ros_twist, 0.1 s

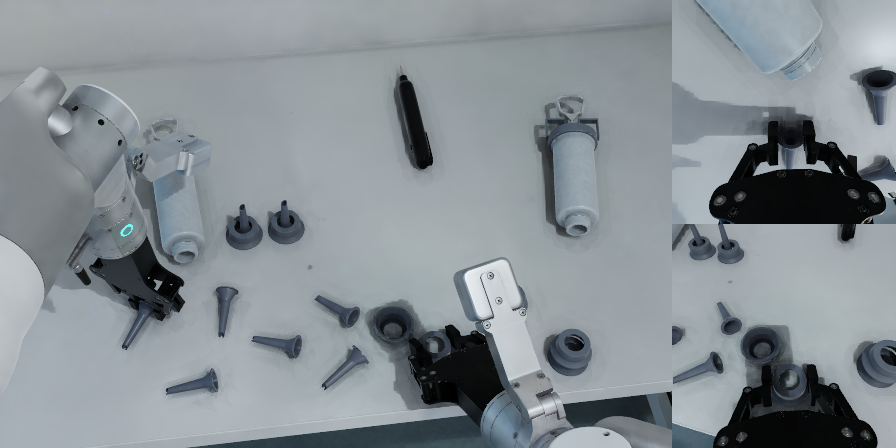R 533 -67 21, 80 29 -53, 35 -94 0, 31. L 602 214 17, 8 -4 -100, -48 -88 0, 20. Camera 110 57 802, 59 -4 -81, -6 -100 0

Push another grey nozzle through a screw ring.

right_twist: {linear: {x: 0.001, y: -0.001, z: 0.035}, angular: {x: 0.00, y: 0.00, z: 0.00}}
right_gripper: {position: 0.020}
left_twist: {linear: {x: 0.002, y: 0.000, z: 0.035}, angular: {x: 0.00, y: -0.02, z: -0.04}}
left_gripper: {position: 0.000}
